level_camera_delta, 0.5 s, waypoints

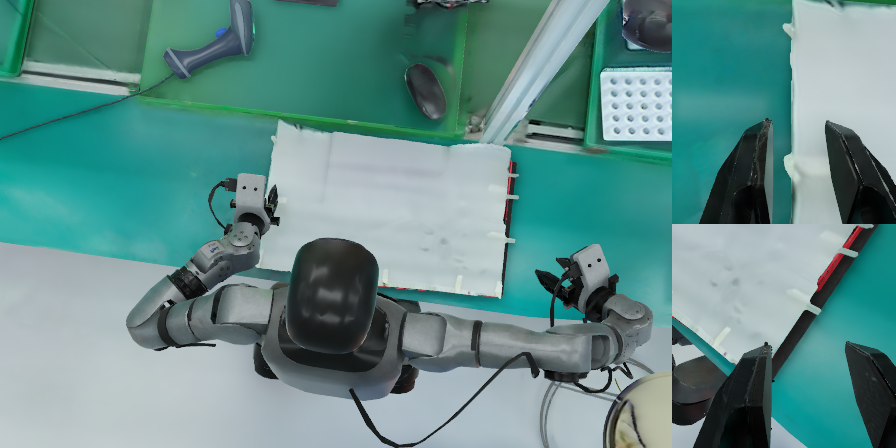R 362 1403 144, -52 66 55, 84 27 47, 40. L -130 1493 300, 16 65 74, 99 -9 -14, 29. Camera 1529, 0 99 15, 100 0 0

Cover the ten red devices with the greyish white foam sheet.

R499501500500500501510 L489471499500500497509
